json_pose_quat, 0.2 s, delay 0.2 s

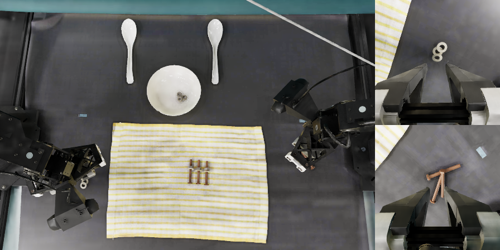R 3 -255 64, 0 1 -100, 72 -69 -1, 18. L -68 262 34, -1 0 -100, -45 89 0, 24. Camera -162 6 797, 27 1 -96, 2 -100 -1
{"right": {"position": [0.003, -0.255, 0.064], "rotation": [0.004, -0.919, -0.394, -0.002], "gripper": 0.018}, "left": {"position": [-0.068, 0.262, 0.034], "rotation": [0.005, 0.233, -0.973, 0.001], "gripper": 0.024}}

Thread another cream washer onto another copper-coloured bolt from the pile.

{"right": {"position": [0.007, -0.266, 0.049], "rotation": [-0.004, -0.903, -0.430, 0.002]}, "left": {"position": [-0.069, 0.262, 0.035], "gripper": 0.025}}
